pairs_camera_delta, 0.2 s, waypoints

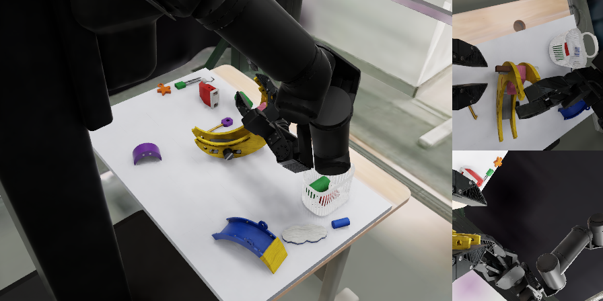R 64 -168 1191, -37 -72 59, 71 -63 -32, 62. L 94 -226 1261, 2 98 21, -96 8 -26, 28. Camera 898, 0 -73 -68

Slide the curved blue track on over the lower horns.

R: position x=+6 y=-5 z=-1 rotation rx=+0.5 ry=+0.3 rz=+1.1 grip=+15 | L: position x=+0 y=+0 z=+0 rotation rx=+0.0 ry=+0.5 rz=-0.4 grip=+1
